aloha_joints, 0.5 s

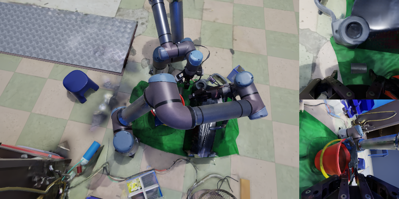R joints 122 -55 63 -33 -82 -77, 280 52 261, -83 -35 -43, -45 -3 89, 19. L joints 35 -127 150 -114 -91 110, 228 226 91, 0 -3 -100, 27 -96 3, 88. Camera 171 -354 1132, -13 33 -94, 93 35 0
[0.608, -2.224, 2.614, -1.997, -1.581, 1.922, 1.00, 2.129, -0.963, 1.101, -0.582, -1.433, -1.341, 0.22]

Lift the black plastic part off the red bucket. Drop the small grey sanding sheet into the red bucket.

[0.499, -1.977, 2.759, -2.389, -1.576, 1.822, 1.00, 2.134, -0.905, 1.274, -0.495, -1.408, -1.394, 0.22]
